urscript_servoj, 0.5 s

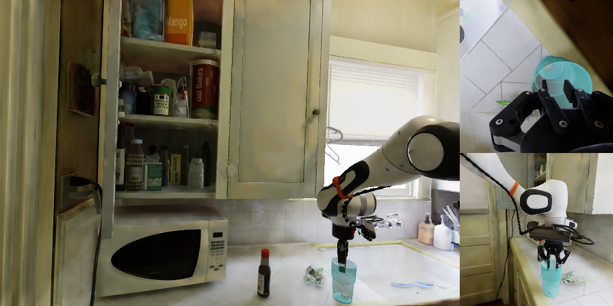R joints -19 22 -12 -107 5 128 -60, 549 -317 117, -2 -3 -100, -45 89 -1, 34. Camera 89 516 529, 84 -55 0, -54 -84 5
servoj([-0.3253, 0.3839, -0.2048, -1.8599, 0.0861, 2.2408, -1.0462])
rq_move(156)

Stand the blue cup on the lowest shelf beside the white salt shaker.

servoj([-0.2841, 0.3039, -0.2153, -1.8295, -0.0127, 2.1225, -0.9893])
rq_move(40)
